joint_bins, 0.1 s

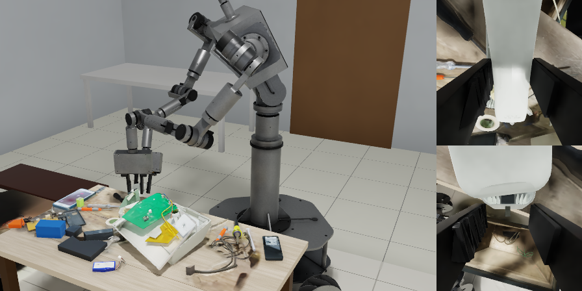R joints 158 -98 -94 -38 24 52 -50, 572 31 20, 15 46 -87, 95 -31 0, 46. L joints 19 91 -50 -59 -28 87 41, 595 147 77, -1 -2 -100, -98 17 0, 40. Base. Head 31 65. Camera 553 1881 885, -15 -93 -34, -99 16 0

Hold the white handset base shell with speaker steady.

128 128 128 128 128 128 128 147 125 129 130 136 125 123 139 126 128 128 128 128 128
